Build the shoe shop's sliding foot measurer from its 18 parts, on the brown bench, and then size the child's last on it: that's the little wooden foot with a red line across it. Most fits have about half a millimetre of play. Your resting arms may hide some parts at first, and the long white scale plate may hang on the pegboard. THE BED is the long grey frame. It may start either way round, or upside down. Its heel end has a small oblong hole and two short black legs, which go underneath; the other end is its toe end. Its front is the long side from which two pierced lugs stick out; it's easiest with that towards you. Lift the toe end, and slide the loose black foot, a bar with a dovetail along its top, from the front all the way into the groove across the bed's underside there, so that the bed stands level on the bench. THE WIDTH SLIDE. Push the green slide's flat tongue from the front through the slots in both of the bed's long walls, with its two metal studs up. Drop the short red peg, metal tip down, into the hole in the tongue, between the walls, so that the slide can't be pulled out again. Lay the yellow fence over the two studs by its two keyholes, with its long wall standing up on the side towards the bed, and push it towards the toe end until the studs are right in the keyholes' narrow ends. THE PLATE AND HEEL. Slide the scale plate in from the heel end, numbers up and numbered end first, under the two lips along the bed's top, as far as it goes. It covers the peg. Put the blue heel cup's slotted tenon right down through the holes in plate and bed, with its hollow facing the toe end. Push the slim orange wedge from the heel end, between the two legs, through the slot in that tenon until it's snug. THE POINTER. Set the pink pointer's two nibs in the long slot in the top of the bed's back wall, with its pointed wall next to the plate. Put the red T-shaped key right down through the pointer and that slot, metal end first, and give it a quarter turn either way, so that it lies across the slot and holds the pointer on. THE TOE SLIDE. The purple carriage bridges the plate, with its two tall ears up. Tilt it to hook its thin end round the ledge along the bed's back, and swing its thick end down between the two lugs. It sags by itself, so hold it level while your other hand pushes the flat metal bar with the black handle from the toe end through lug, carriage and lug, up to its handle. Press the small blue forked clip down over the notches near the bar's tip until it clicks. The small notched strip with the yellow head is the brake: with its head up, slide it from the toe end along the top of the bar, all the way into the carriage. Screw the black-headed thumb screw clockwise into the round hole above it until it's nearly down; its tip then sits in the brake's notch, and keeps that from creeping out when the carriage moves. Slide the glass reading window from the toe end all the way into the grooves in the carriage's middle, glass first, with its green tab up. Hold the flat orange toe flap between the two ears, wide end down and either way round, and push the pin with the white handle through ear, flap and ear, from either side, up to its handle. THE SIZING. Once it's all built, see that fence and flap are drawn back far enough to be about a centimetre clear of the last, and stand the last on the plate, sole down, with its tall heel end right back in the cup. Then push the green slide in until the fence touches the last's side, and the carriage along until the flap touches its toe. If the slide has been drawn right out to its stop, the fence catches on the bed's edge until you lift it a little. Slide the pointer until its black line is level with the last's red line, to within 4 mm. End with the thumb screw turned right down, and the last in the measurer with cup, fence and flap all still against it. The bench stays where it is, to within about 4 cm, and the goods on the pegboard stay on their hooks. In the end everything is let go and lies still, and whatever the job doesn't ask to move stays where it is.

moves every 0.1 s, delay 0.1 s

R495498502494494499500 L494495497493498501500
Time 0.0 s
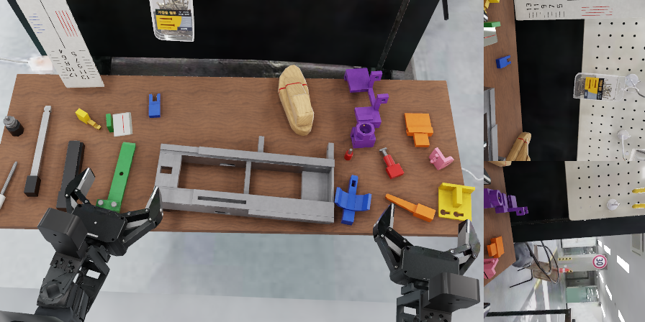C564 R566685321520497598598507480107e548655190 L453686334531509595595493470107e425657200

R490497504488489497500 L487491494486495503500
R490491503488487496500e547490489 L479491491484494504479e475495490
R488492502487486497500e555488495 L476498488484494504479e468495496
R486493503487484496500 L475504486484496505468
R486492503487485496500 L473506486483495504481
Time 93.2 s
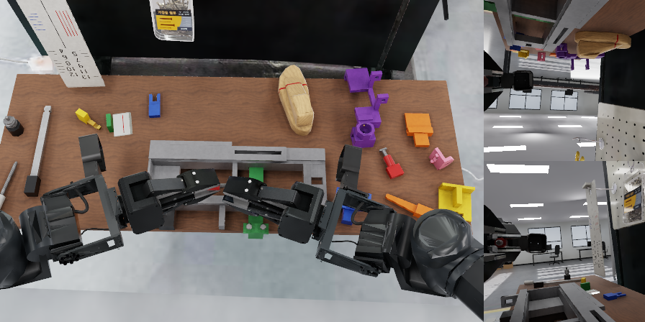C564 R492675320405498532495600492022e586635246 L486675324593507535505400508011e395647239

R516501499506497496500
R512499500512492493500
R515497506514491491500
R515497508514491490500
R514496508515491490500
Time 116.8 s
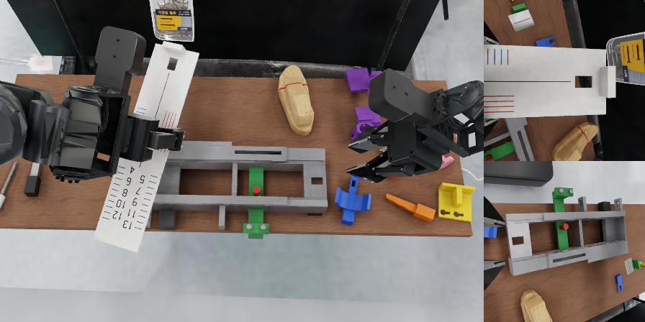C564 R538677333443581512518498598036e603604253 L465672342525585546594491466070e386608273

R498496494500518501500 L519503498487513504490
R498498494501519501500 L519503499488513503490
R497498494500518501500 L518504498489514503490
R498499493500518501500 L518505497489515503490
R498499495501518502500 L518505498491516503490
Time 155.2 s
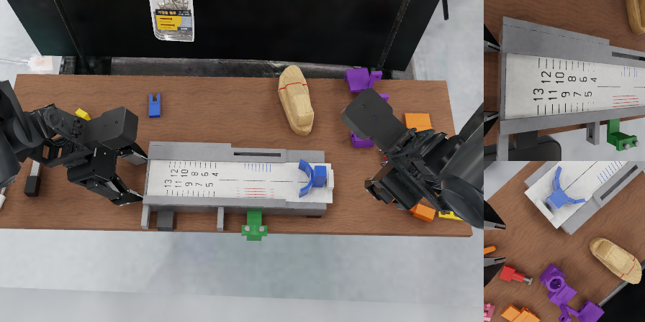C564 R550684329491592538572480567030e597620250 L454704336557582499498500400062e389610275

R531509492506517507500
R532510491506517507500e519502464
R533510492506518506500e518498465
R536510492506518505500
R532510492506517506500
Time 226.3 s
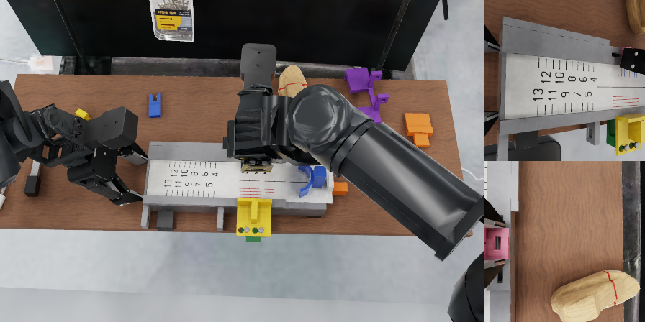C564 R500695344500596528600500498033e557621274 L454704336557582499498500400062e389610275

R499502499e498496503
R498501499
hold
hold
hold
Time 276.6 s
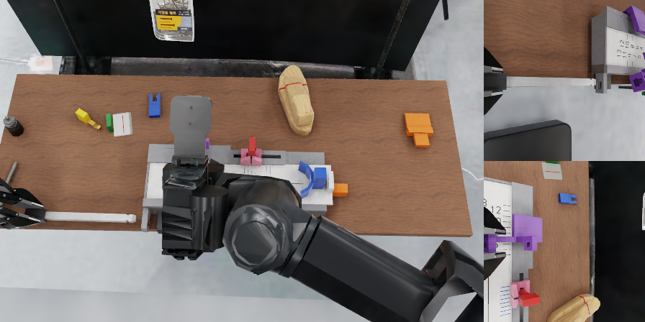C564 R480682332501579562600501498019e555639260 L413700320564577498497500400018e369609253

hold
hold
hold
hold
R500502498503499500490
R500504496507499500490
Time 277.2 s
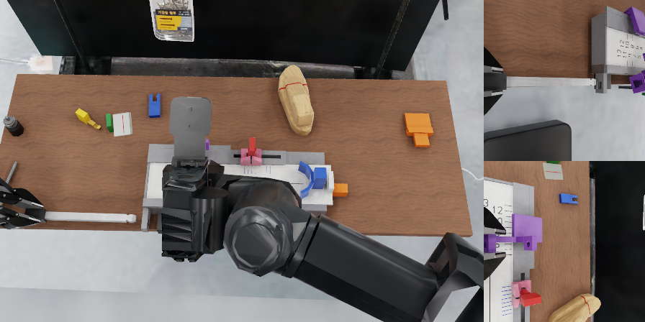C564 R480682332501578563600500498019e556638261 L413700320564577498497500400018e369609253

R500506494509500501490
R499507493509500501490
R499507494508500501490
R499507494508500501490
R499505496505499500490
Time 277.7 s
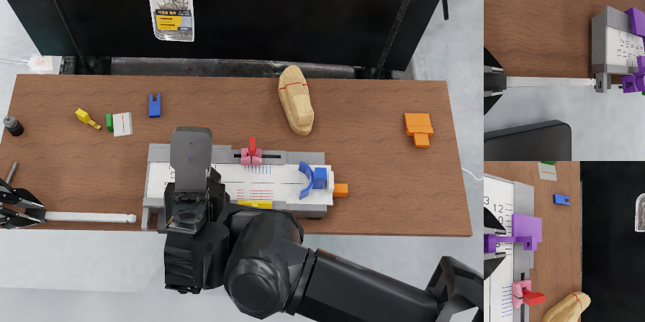C564 R480685330501567574600501498019e558641257 L413700320564577498497500400018e369609253

R499505496504499500490
R499505497506500500490
R499507495507500500490
R499508496508500501490
R499505497504500501490
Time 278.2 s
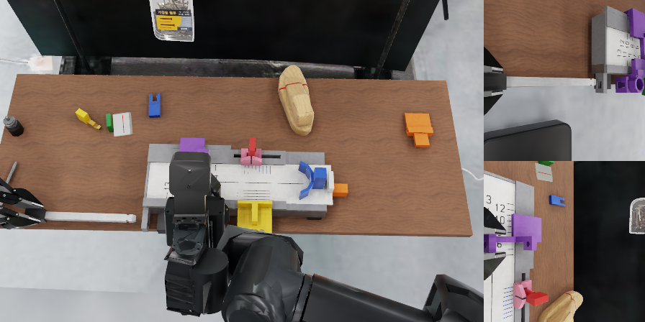C564 R480687329501558582600500499018e559643254 L413700320564577498497500400018e369609253

R499503497
hold
hold
R500502499 L502500498
R500502499 L504500496
R500503499 L505500494499499500490
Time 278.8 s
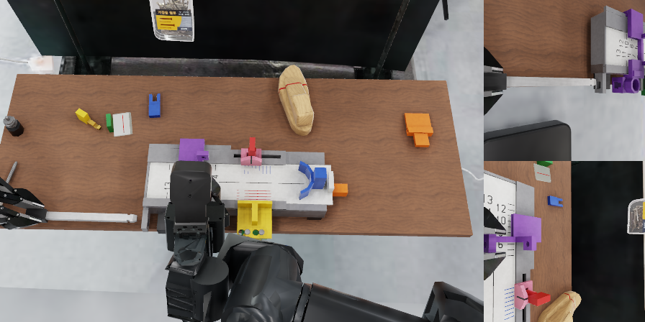C564 R480688328501556583600501499019e559644252 L413700320564577498497500400018e368608252

R500503499 L504501495
R500503499 L502500497
R500503499
R500503499
R500502499
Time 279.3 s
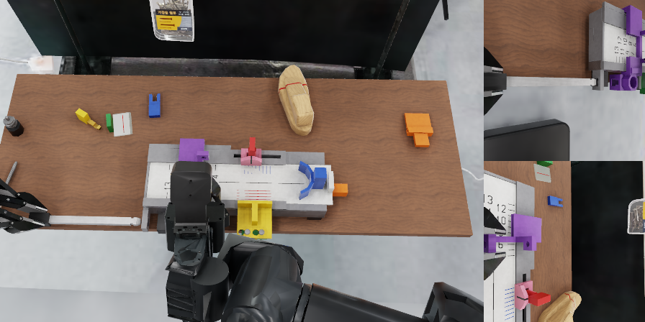C564 R480688328500556583600501499019e559644252 L415700318564577498498499400018e368608252

R500502499
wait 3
L501501500
hold
L502501500
L504500500
L506500500
L507500500
L507500501
L508499501
L505499501
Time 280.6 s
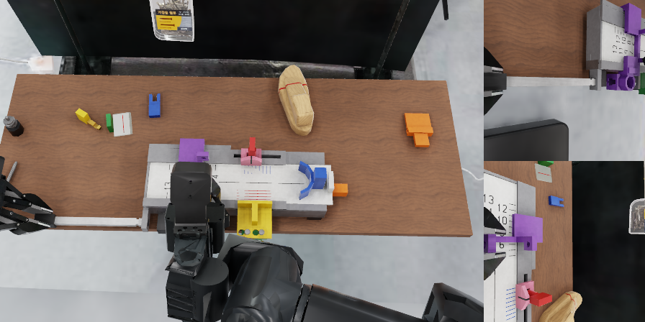C564 R480689328501556583600501499019e559644252 L417701318564577498498499400018e368608252

L503499501
hold
hold
L507499501
L512499501
L513500501
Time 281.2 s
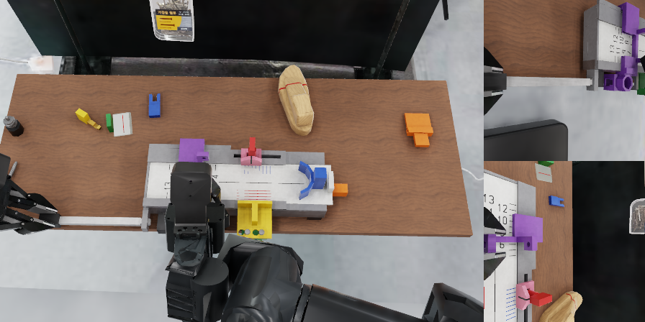C564 R480689328501556583600501499019e559644252 L419701318563577498498499400018e368608252

L507500501
L505499500
L506499500
L508499500
L508500501
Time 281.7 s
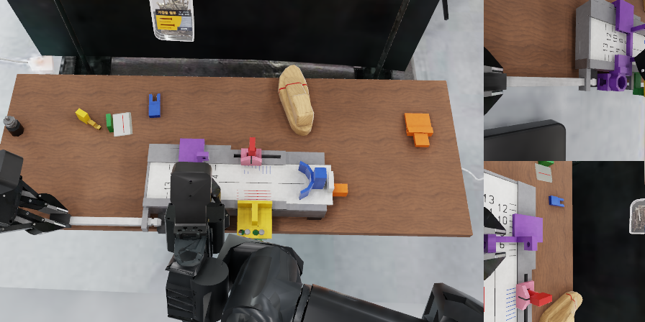C564 R480689328501556583600501499019e559644252 L423701318564577498498499400018e368608252

L508500501
L505500500
L502499500
hold
hold
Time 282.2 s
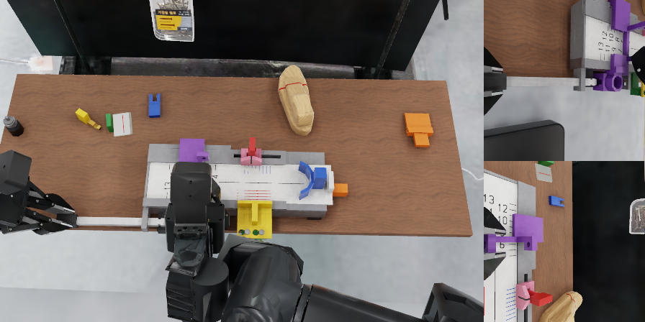C564 R480689328501556583600501499019e559644252 L426701318564577498498499400018e369608253

hold
L501500500
L502500500
L504500500
L506500500
L507500501
L507500501
L507500500
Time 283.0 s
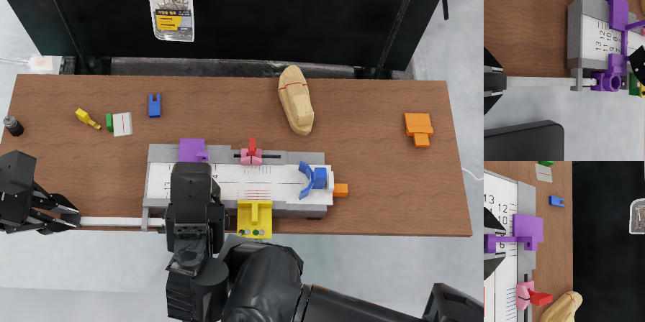C564 R480689328501556583600501499019e559644252 L427701318563577498498499400018e369608253

L509500500
L509499500
L508499500
L508499500
L508499500
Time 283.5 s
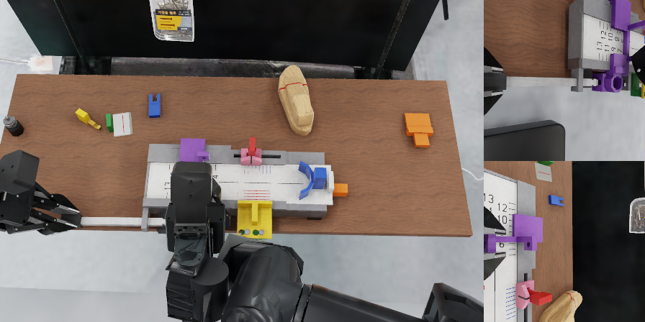C564 R480689328501556583600501498019e559644252 L427701318562578498498499400018e369608253

L508499500
L508499500
L508499500
L508498500
L508498500
L508499500
L508499500
L508499500
L508499500
L505498500
L502498500
L501498500
L498499500
L496499500
L495499500
R500499500 L497499500
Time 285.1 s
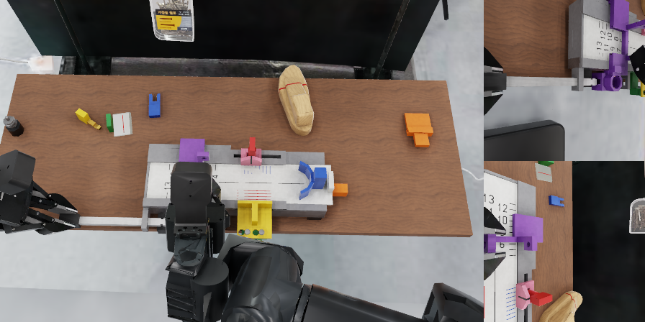C564 R480689328501556583600501499019e559644252 L426701318563577498497499400018e369608253

R500498500
hold
hold
hold
R500498501
R500499501
R500499501
R500499502
R500499502
R500499501
R500498501
R500499502
R500499502
R500499501
R500498501
R500497501
R500497501
R500497502
R500497502
R500497502
R500498502
R500498502
R500498502
R500498502
R500498502
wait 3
R500498501
R500498501
hold
hold
L501501500
L502501500
L503500499
L503500499
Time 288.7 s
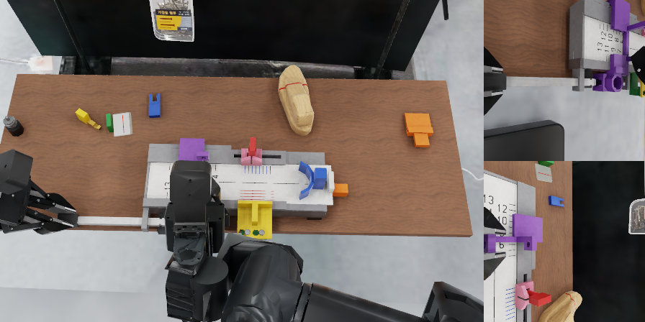C564 R480688328501557582600501499019e559644252 L426701318564577498498499400018e369608253

L504500499
L505500500
L506501500
L506501500
L503500499
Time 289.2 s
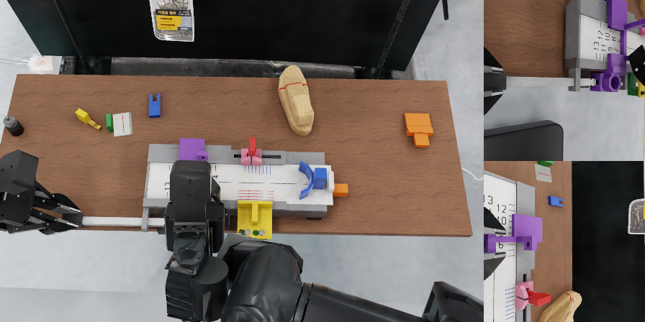C564 R480688328501557582600501499019e559644252 L428701318564577498498499400018e369608253

hold
hold
hold
L509501500
R500501499 L516501500
L522500500
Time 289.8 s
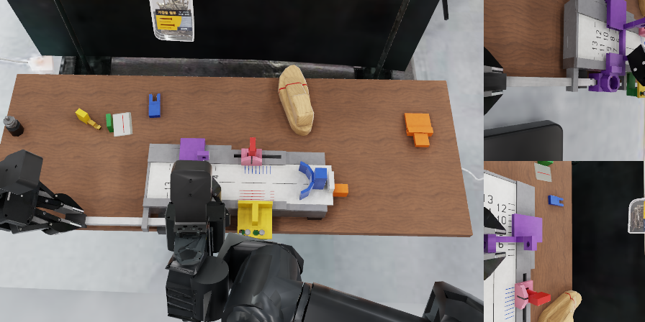C564 R480688328501556583600501499019e559644252 L430701318563577498498499400018e369608254

L520500499
L519500499
L516500500
L515500500
L510500499
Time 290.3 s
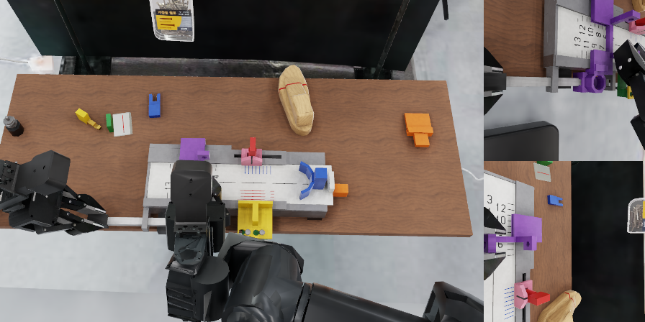C564 R480688328501556583600501499019e559644252 L439701318563577498498499400018e371609256

L508499499
L508499499
L510500500501501499490
L511500500
L511499500
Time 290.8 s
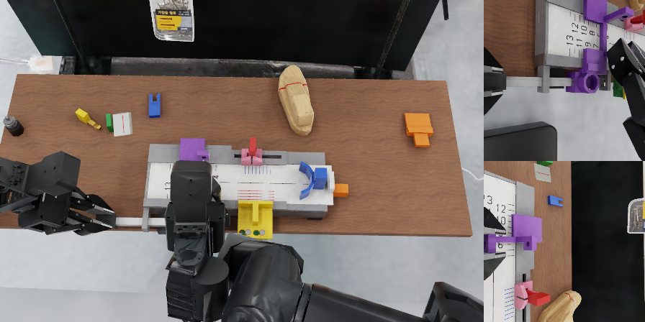C564 R480688328501556583600501499019e559644252 L442701317563577498498499400018e371610256

L509499499
L506499499
Re498503496 L504499499
Re499503496 L503499500
L503499500
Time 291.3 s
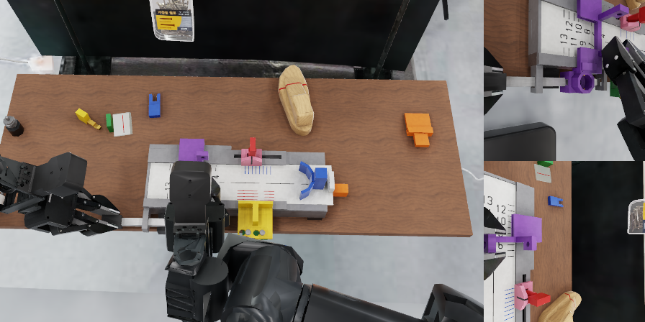C564 R480688328501556583600501499019e559645252 L444701317564577498498500400018e372610257

L502500500
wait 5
L503499500
R500501500 L505499500
L506499500
L506499500
L506499500
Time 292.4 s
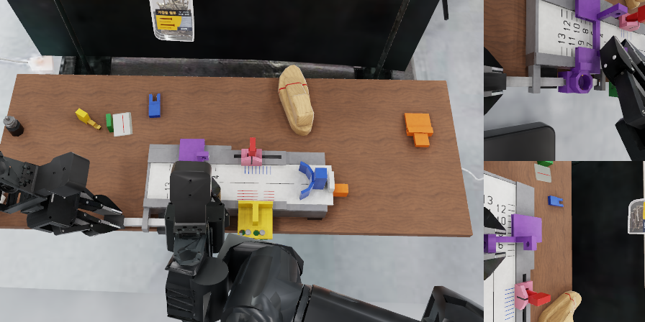C564 R480688328501556583600501499019e559645251 L445701317564577498497500400018e372610257

L507499500
L508499500
L509499500
L510499500
L510499500
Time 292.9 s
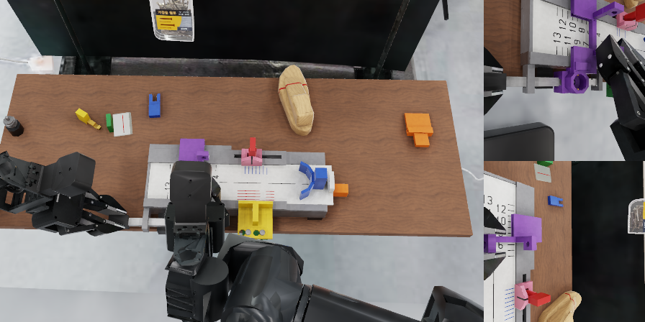C564 R480688328501556583600501499019e559645251 L447701317564577498498500400018e373611258

L508499500
L503500499
hold
hold
L504500499
L506500500
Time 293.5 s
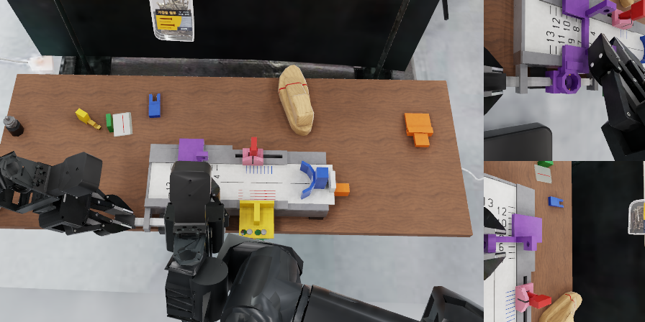C564 R480688328500556583600501499019e559645251 L449701317564577498497500400018e374611259

L506500500
L505500500
L506500500
L504500500
L503500500
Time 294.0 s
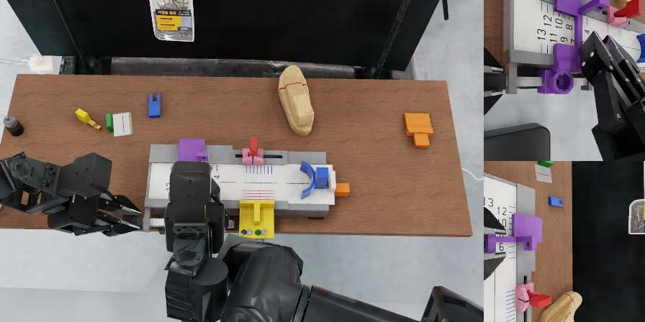C564 R480688328501556583600501499019e559645251 L452701317564577498497500400018e374612260

L503500500
L502500500
hold
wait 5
R500500501501500500522 L500500500500500500517
R500500501501500500522 L500500500500500500517
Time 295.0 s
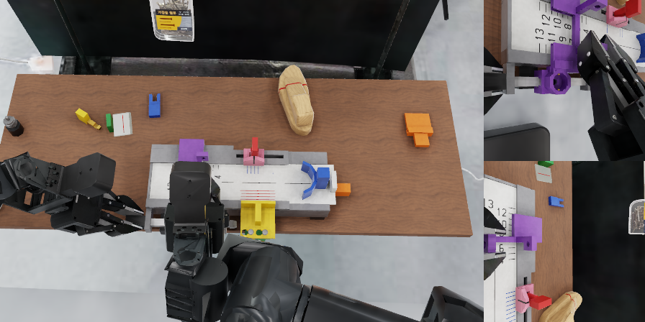C564 R480688328500556583600501499020e559645251 L453701317564577498497500400019e375612260

R501501500500500500519 L500500500500500500514
R501501500500500500505 L497501501
L497501501
L497501500
L497501500
L497501500
L497501500
R501489490 L490488500
R501477480 L484475500
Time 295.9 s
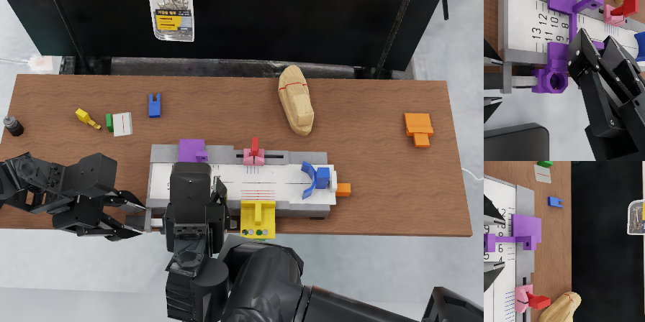C564 R480687327501556583600501499039e560645251 L454700317564577498497500400033e374611259

R506478473499497500509 L480469504500497501500
R512485470498494500509 L480470505501494500500
R513492478498495499506e521502487 L485479503501495500500
R517502482498495499525e524502482 L490489505500493500500
R523509480498494501525 L494492507500490500500
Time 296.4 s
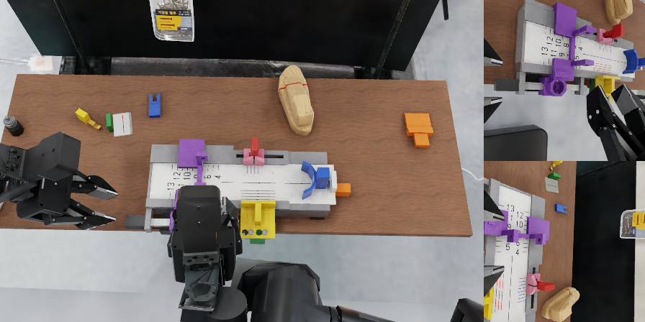C564 R483679315495557582600500506051e569644247 L446687318564577503504500400033e368604254

R530513477498493499516 L493492508501488500500
R521509484498495499500 L496494504500493500500
R520510485498495499514 L497498505500493500500
R523511481498492500514 L498498509500489500500
R529515477498491499509 L498498509500488500500
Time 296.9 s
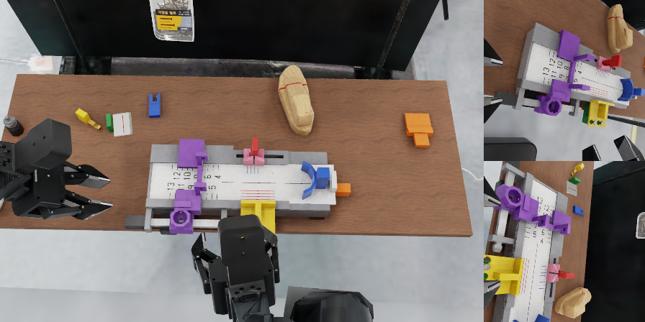C564 R493684306484560579598502518079e583641239 L444684323563576515522501402033e366602252

R521510486499495498500e522491484 L499499504500493500500
R510505494e507498491 L500501508500490500500
L501502515500484500500
L504502517500483499500
L505503518500483499500
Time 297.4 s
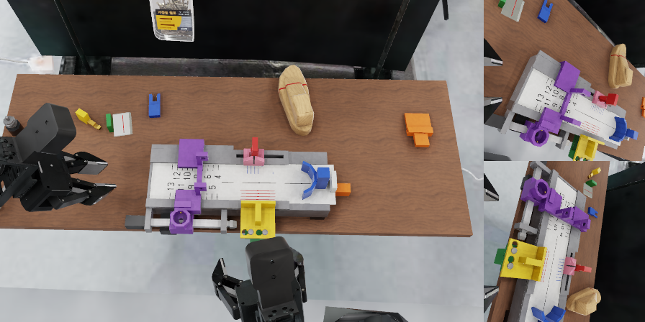C564 R499687300480561577597501525084e591638234 L444683329558575530544502410033e367603253

R500499501 L505505519500482500500
L505505520500482500500
L506505520500483499500e511518508
L506506521500482499500e513520508
L507508520499482499500
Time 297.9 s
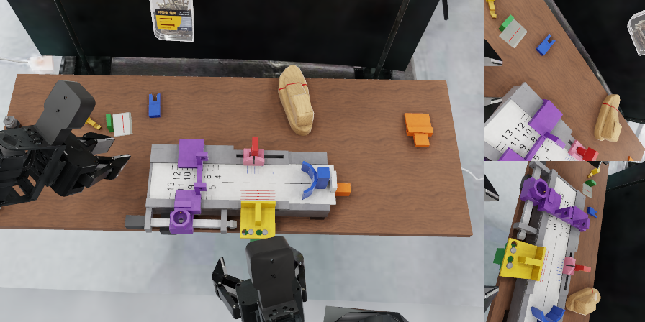C564 R499687300480561577597501524084e591638234 L448684341545574549572503430033e372609257

L507509520500482499500
L507508521500482499500
L508509520500482499500
L508508521500482499500
L507509520500482499500
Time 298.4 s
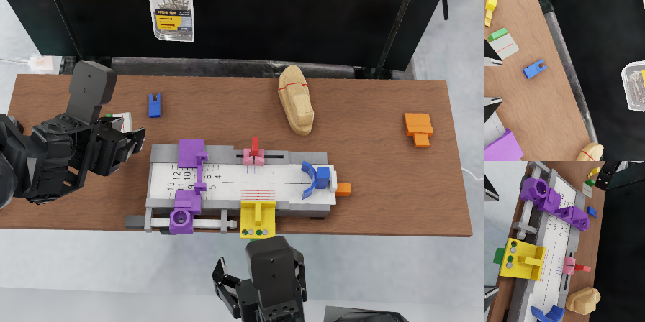C564 R499687300480561577597501524084e591638234 L452687352527573563591502458033e381617263

L506510520500482499500
L507511519500482499500
L506512518500482499500
L506511515500484499500
L503509509500489499500
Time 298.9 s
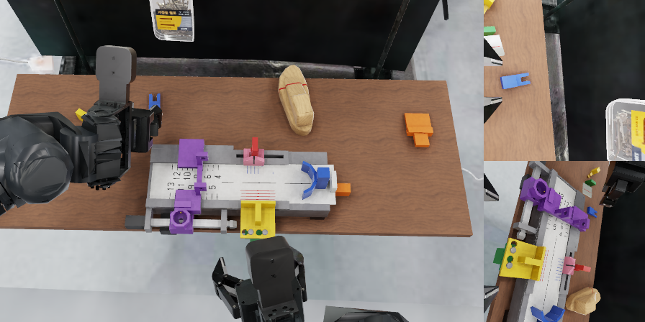C564 R499687300480561577597501524084e591638234 L455691363506572569600501490033e394625268

L502509507499493499500
L499511507499494500500
L500509506500495500500e513509500
L499508505500496500500e511508499
L499509503499496499500
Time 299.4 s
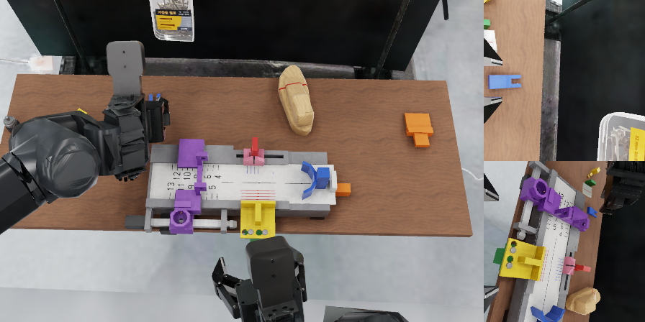C564 R499687300480561577597501524084e591638234 L456694367498571570600500502033e401629270

L499509503499496500500
L500508504500496500500
L500507503500497500500
L499505500
L498503499
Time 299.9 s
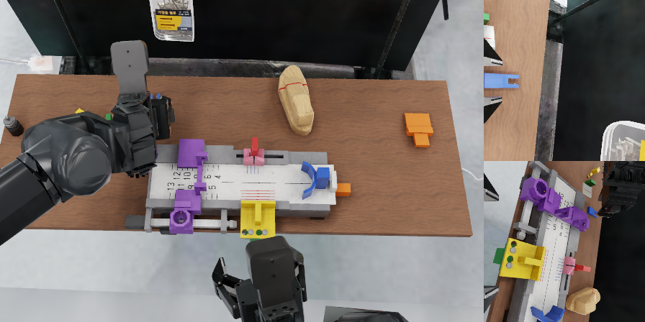C564 R499687300480561577597501524084e591638234 L456696369494572570600500508033e405631271

L499502499
L499503499
L499503499
L499502499
L499502499
L499502499
L499502499
L499502499
L499502499
L499502499
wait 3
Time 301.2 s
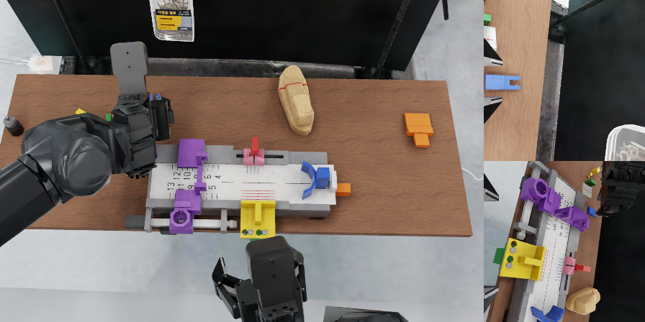C564 R499687300480561577597501524084e591638234 L456697369494572569600500509033e406631271

hold
L500508505
L499517511500502500500
L500512507
L499508507
L501509509500501500500
L501507506
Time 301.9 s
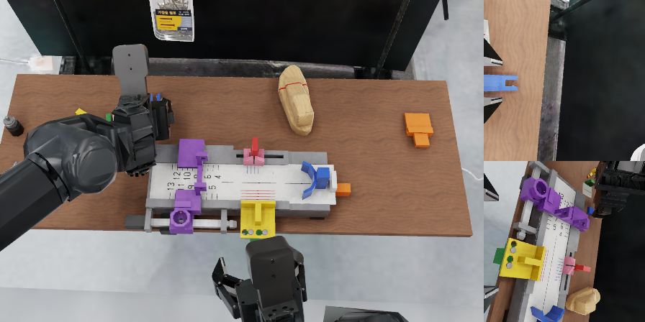C564 R499687300480561577597501524084e591638234 L456703372496572569600500507033e410632272

L500505506
L501506506
L501505504
L501501502500501500467
L501498502501501500467
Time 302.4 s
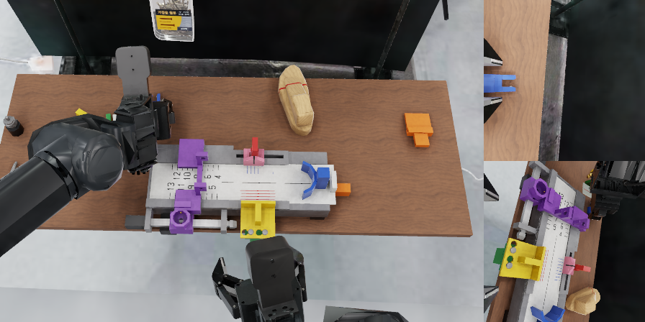C564 R499687300480561577597501524084e591638234 L455707374496572569600500506027e413632273

L500498501501500500479
L501499500500500500482
L502500500500500500482
L501500500500500500482
L501492500
L501484500
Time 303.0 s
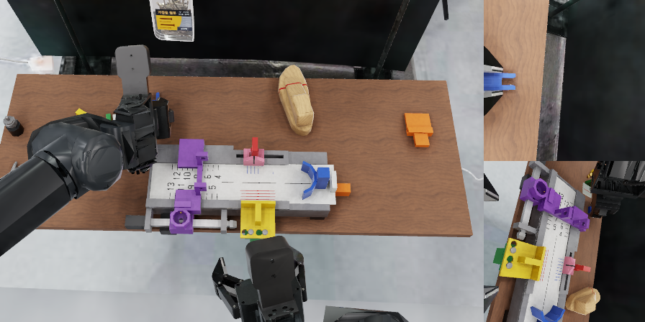C564 R499687300480561577597501524084e591638234 L455706375496572569600500506019e413632273

L502487501
L502493502
L501498501
hold
hold
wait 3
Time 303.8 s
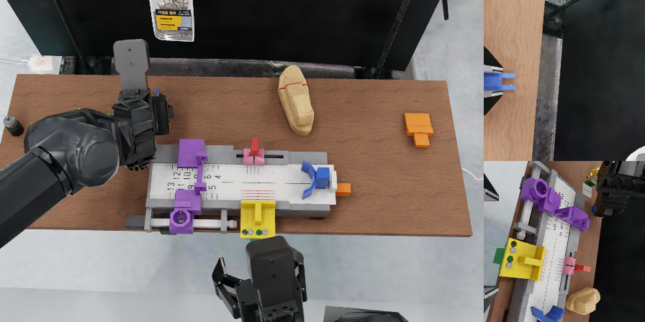C564 R499687300480561577597501524084e591638234 L456703375496572569600500506019e410631273

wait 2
L498479490
L495458481
L490467475500500500490
L487488469
L485501464
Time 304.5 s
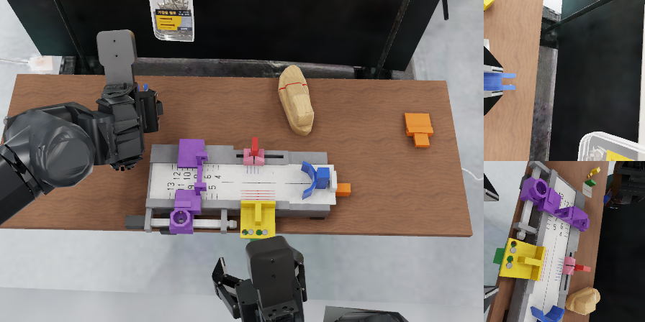C564 R499687300480561577597501524084e591638234 L452691367495572569600500507019e400629269

L490501475
L490504476
L487506471
L483509466
L489507476499500500490
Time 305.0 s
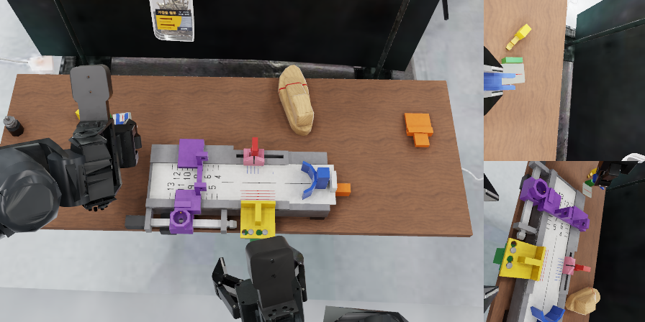C564 R499687300480561577597501524084e591638234 L445692353495572569600500507019e388629260

L489508476e488504480
L486509472e485503475
L483513465498499499490
L489509475
L491510478
